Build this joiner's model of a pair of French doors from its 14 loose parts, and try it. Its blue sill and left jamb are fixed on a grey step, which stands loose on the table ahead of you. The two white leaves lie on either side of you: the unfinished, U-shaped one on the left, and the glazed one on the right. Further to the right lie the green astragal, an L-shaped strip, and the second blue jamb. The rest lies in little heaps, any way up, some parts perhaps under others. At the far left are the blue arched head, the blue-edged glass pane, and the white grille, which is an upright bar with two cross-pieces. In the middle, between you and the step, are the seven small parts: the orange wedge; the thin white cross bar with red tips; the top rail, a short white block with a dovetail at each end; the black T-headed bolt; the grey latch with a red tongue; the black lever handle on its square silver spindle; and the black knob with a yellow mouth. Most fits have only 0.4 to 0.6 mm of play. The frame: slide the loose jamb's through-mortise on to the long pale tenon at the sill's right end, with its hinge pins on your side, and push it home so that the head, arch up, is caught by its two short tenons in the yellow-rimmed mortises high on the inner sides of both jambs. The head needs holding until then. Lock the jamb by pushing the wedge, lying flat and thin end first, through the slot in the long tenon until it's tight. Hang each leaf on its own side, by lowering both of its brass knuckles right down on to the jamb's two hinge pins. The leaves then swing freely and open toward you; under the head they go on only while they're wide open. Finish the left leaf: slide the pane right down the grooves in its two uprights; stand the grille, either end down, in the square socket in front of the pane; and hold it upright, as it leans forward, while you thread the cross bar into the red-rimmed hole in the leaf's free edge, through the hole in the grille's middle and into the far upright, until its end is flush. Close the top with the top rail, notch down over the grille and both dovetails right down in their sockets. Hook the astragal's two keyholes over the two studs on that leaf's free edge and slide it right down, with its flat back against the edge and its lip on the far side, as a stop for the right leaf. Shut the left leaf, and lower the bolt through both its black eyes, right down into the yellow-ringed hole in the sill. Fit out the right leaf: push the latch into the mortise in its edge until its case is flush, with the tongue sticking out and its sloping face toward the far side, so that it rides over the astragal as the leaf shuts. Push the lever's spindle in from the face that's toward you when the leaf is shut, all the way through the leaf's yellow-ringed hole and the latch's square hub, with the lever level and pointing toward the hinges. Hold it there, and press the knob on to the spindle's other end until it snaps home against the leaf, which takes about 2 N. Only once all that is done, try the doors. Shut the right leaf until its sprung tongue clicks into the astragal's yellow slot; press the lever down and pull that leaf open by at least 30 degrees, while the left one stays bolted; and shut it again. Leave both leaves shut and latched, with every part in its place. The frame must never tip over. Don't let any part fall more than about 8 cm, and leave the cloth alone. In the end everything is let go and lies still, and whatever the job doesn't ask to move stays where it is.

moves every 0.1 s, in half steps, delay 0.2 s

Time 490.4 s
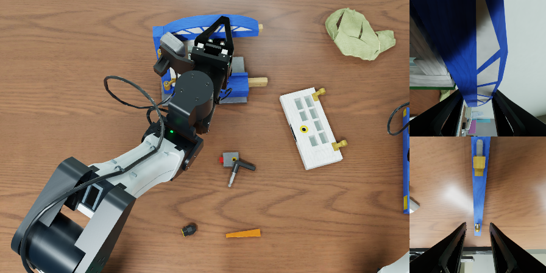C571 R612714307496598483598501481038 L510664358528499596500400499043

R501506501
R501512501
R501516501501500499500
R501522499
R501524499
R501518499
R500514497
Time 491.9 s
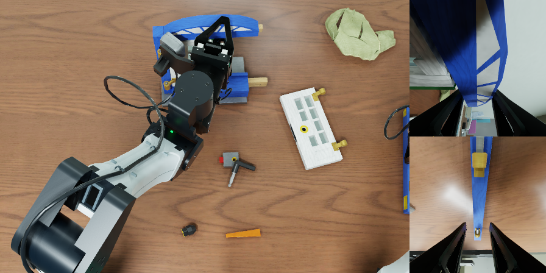C571 R611718307496598483598501481038 L510664358528499596500400499043

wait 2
R500504500
R500510500
R499518499
R497524494
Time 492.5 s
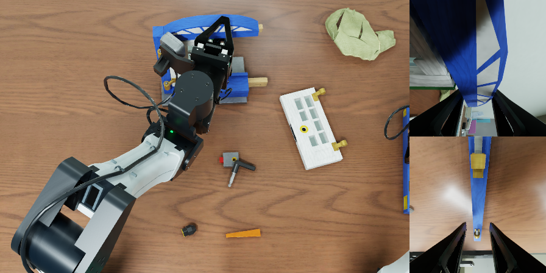C571 R612718307496599483598501481038 L510664358528499596500400499043

R497526494
R497524494
R498518496
R498514496
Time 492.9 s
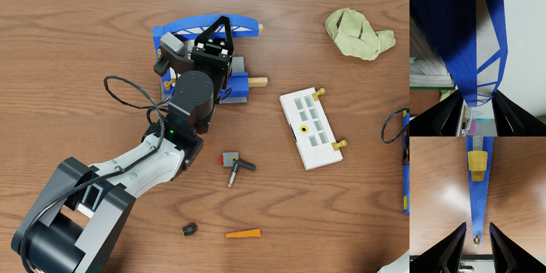C571 R612722307496599483598501481038 L510664358528499596500400499043

R498514496
R498516496
R498516496
R498514496
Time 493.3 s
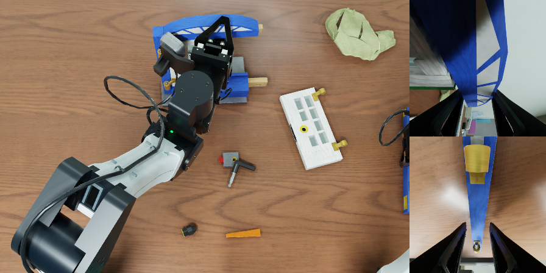C571 R612725307496599484598501481038 L510664358528500596500400499043

R497508497
R497504497
hold
hold
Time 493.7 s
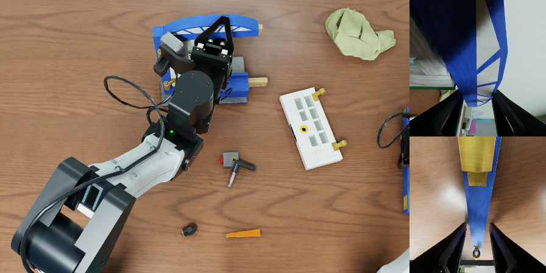C571 R612727307496598483598501481038 L510664358528500596500400499043

R499500499500500500462
R499500499500500500462
R506468514506500497481
R513436531512500492481
